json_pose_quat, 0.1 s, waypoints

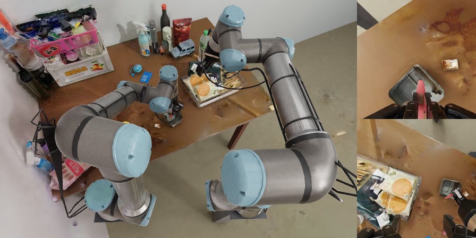R 500 -119 338, 18 18 -97, -71 70 0, 68. L 438 37 83, 0 0 -100, 18 98 0, 13. Camera -152 8 1055, 49 -1 -87, -2 -100 0
{"right": {"position": [0.500, -0.119, 0.338], "rotation": [0.116, -0.383, 0.915, 0.049], "gripper": 0.068}, "left": {"position": [0.438, 0.037, 0.083], "rotation": [0.000, -0.093, -0.996, 0.000], "gripper": 0.013}}

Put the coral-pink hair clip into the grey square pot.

{"right": {"position": [0.499, -0.118, 0.338], "rotation": [0.118, -0.382, 0.915, 0.048]}, "left": {"position": [0.432, 0.029, 0.085], "rotation": [0.001, -0.107, -0.994, 0.000], "gripper": 0.000}}
